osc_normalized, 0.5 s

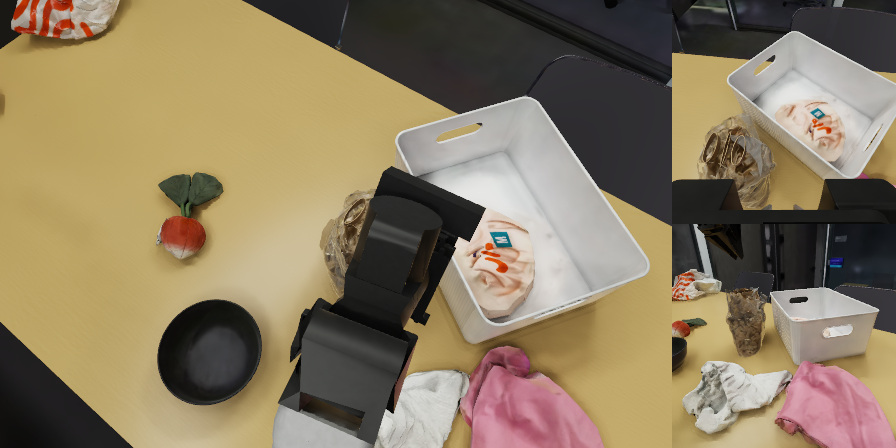R 373 41 330, 76 1 -64, 2 -100 1, 19. Camera 157 4 863, 39 24 -89, 51 -86 -1

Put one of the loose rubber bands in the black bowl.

[0.366, 0.455, -0.292, 0.003, 0.067, -0.035, 0.52]
